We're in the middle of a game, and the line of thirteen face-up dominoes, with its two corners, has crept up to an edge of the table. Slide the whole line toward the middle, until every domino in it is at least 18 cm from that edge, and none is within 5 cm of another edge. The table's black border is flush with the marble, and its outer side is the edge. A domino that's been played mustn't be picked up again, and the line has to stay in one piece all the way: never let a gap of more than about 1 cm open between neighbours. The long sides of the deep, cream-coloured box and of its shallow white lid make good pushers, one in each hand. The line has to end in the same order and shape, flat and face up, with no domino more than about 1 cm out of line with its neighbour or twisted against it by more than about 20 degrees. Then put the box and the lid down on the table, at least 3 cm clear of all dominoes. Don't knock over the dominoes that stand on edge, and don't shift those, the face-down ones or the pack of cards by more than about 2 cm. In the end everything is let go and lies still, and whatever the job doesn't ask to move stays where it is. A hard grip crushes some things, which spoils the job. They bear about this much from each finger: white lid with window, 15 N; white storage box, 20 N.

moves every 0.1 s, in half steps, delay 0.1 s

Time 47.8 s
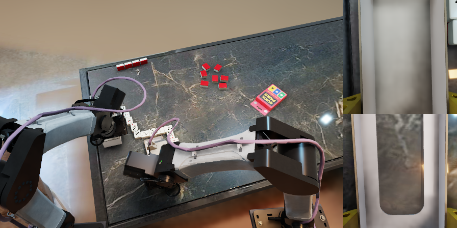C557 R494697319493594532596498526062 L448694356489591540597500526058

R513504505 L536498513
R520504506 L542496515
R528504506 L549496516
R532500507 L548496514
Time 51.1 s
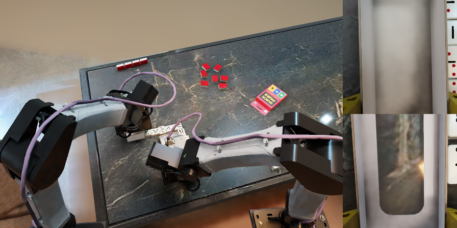C557 R505696322492594532596499527062 L466694361489591539596500527058

R476502464 L460490486
R487512468501506494500 L467492489
R491516467500506492500 L464494487
R490514472501506494500 L467492489
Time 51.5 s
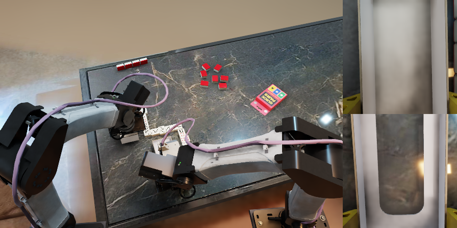C557 R501694316490594531596501528062 L461694359489592538596500527058

R492510483503506495500 L476492493
R493510489503506495500 L480494494
R492512490503504493500 L481496496
R489514486505504493500 L476496495
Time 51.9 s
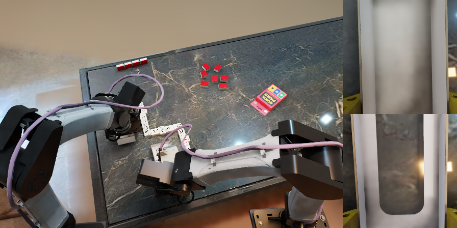C557 R500695313490595531596502527062 L458694358490592538596500527058

R489514486505502493500 L476496493
R493514487505502493500 L478498493
R494514491505504493500 L480498492
R495512497505504495500 L482498494
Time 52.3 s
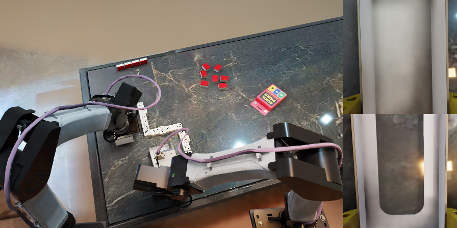C557 R499695310490595530596501527062 L457694358490592539596499527058

R496512499505504495500 L484496493
R498510500505502495500 L484496493
R498510500505502495500 L486496493
R498510500505502495500 L486496493
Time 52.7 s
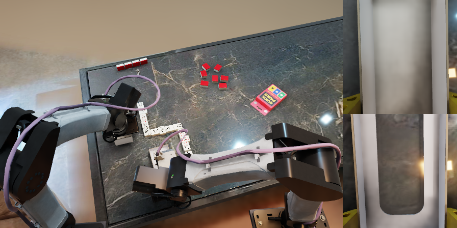C557 R498696310490595530596501527062 L456694357490592539596499526058

R498510500505502495500 L489496496
R498508500503502495500 L494496501
R498504500 L498496502
L498496502
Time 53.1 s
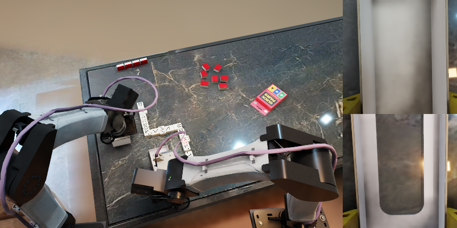C557 R498697310492594532597500526062 L455694356490592539597500526058

L499496504
L501498504
hold
hold
